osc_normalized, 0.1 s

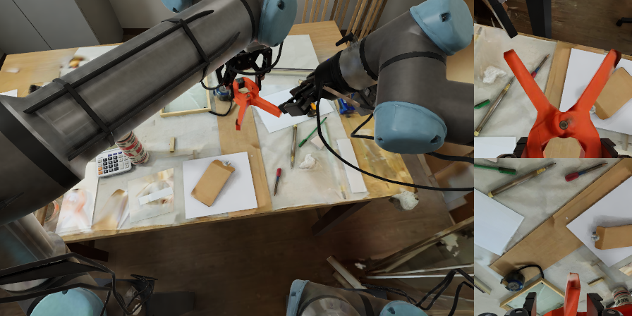R 459 -112 305, 29 48 -83, -85 53 1, 50. L 517 -8 272, -24 -9 -97, -38 93 1, 68. Camera 65 -13 766, 46 3 -89, 4 -100 -2

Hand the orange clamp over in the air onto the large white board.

[-0.005, 0.002, 0.005, 0.000, 0.000, 0.000, -0.15, -0.004, -0.011, 0.011, 0.002, -0.002, 0.006, 0.36]
